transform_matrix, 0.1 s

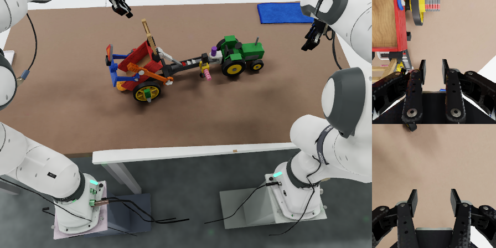R 447 -486 184, 17 5 -98, 89 -44 13, 53. L 546 181 272, 11 -42 -90, 97 25 0, 28. Camera -235 17 914, 44 -3 -90, -6 -100 0
right matrix: 0.428 0.887 0.172 0.447 0.896 -0.442 0.048 -0.486 0.118 0.134 -0.984 0.184; gripper: 0.053
left matrix: -0.220 0.969 0.109 0.546 0.872 0.245 -0.423 0.181 -0.437 0.002 -0.899 0.272; gripper: 0.028

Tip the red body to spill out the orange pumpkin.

done
